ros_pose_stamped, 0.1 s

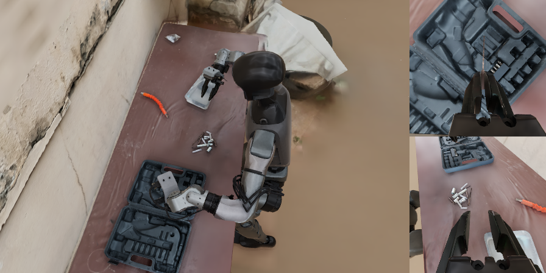R 223 -179 130, 27 78 -57, 93 -37 -6, 27. L 265 243 69, 29 -42 -86, -80 -60 2, 5. Camera 73 674 1119, 10 -55 -83, -98 -19 1
right_pose: {position: {x: 0.2225, y: -0.1794, z: 0.1302}, orientation: {x: -0.740, y: -0.487, z: -0.368, w: 0.281}}
right_gripper: {position: 0.0268}
left_pose: {position: {x: 0.2652, y: 0.2433, z: 0.0688}, orientation: {x: 0.862, y: -0.431, z: 0.234, w: 0.128}}
left_gripper: {position: 0.0050}

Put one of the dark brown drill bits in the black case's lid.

right_pose: {position: {x: 0.2219, y: -0.1703, z: 0.1221}, orientation: {x: -0.716, y: -0.541, z: -0.333, w: 0.288}}
right_gripper: {position: 0.0260}
left_pose: {position: {x: 0.2662, y: 0.2895, z: 0.0690}, orientation: {x: 0.891, y: -0.371, z: 0.241, w: 0.107}}
left_gripper: {position: 0.0000}
